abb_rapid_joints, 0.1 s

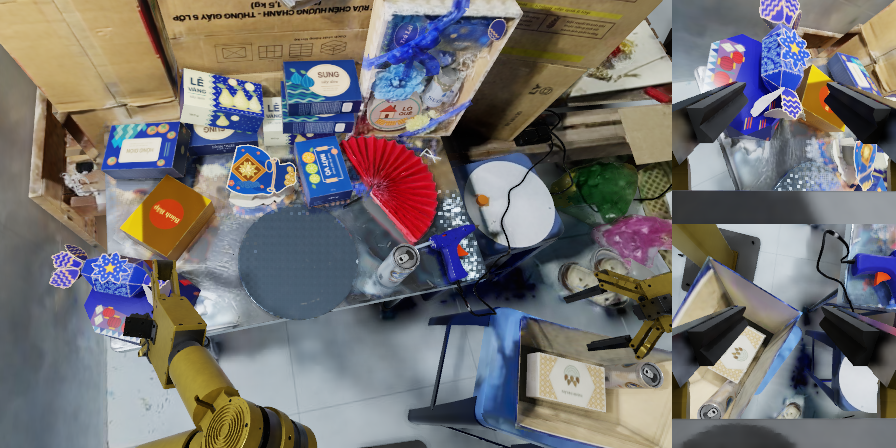R joints -125 -37 130 -98 135 73 -60, 409 -331 139, -3 36 -93, 98 21 4, 74. L joints 39 88 -44 -98 15 134 -120, 534 414 135, 56 43 -71, 82 -25 51, 78. Camera 353 207 850, 36 -15 -92, -11 -99 12
T_ROB_R: MoveAbsJ [-124.7,-36.8,129.6,-98.2,135.4,72.7,-60.4], vmax, fine, tool0;
T_ROB_R: g_MoveTo 74.4;
T_ROB_L: MoveAbsJ [38.6,87.8,-44.5,-98.4,15.0,134.3,-119.6], vmax, fine, tool0;
T_ROB_L: g_MoveTo 78.4;

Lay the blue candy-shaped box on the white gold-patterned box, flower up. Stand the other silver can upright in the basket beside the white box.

T_ROB_R: MoveAbsJ [-129.6,-46.5,132.8,-94.4,138.8,66.0,-50.7], vmax, fine, tool0;
T_ROB_R: g_MoveTo 79.4;
T_ROB_L: MoveAbsJ [39.4,88.6,-46.1,-98.4,17.5,133.8,-117.3], vmax, fine, tool0;
T_ROB_L: g_MoveTo 80.4;
